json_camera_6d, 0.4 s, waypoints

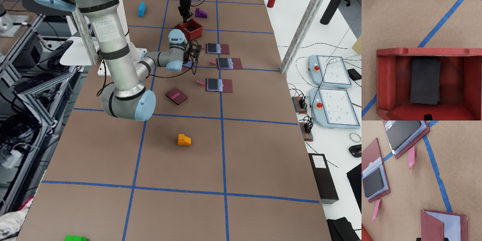R 51 -383 1431, 24 6 97, -36 93 3, 31. L 29 -667 1584, -1 59 81, 58 66 -47, 0. Camera 1001, 1 -59 -81
{"right": {"position": [0.051, -0.383, 1.431], "rotation": [0.903, 0.352, -0.246, -0.356, 0.934, 0.027], "gripper": 0.031}, "left": {"position": [0.029, -0.667, 1.584], "rotation": [0.812, -0.467, 0.351, 0.584, 0.659, -0.473], "gripper": 0.000}}

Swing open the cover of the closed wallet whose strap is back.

{"right": {"position": [0.061, -0.412, 1.434], "rotation": [0.900, 0.362, -0.245, -0.365, 0.930, 0.034], "gripper": 0.031}, "left": {"position": [0.029, -0.667, 1.583], "rotation": [0.811, -0.467, 0.352, 0.585, 0.659, -0.472], "gripper": 0.001}}
